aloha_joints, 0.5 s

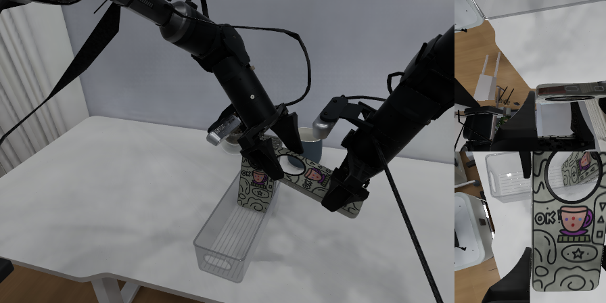R joints 14 98 -45 34 33 -87, 281 -161 190, 10 36 -93, 96 -28 0, 80. L joints -34 126 -91 -44 53 -83, 309 -72 209, -18 -59 -79, 96 -29 0, 80. Camera -158 -91 516, 82 21 -54, 25 -97 0
[-0.600, 2.202, -1.580, -0.773, 0.918, -1.454, 0.81, 0.247, 1.717, -0.791, 0.597, 0.573, -1.518, 0.81]

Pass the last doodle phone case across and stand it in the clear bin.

[-0.602, 2.204, -1.582, -0.772, 0.923, -1.449, 0.70, 0.246, 1.717, -0.792, 0.597, 0.571, -1.518, 1.00]
